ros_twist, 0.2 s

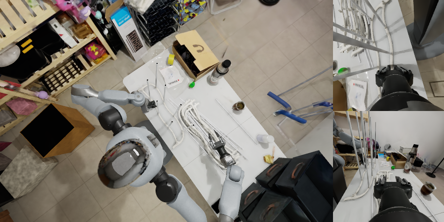R 405 -207 236, 29 85 -44, 96 -27 10, 42. L 230 210 16, 27 -26 -93, -91 26 -33, 14. Camera 166 -11 1401, 8 10 -99, 77 -64 0

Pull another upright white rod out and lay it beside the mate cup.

right_twist: {linear: {x: -0.154, y: 0.064, z: 0.081}, angular: {x: 0.58, y: 0.00, z: 0.00}}
right_gripper: {position: 0.043}
left_twist: {linear: {x: -0.003, y: 0.002, z: 0.003}, angular: {x: 0.00, y: 0.00, z: 0.00}}
left_gripper: {position: 0.000}
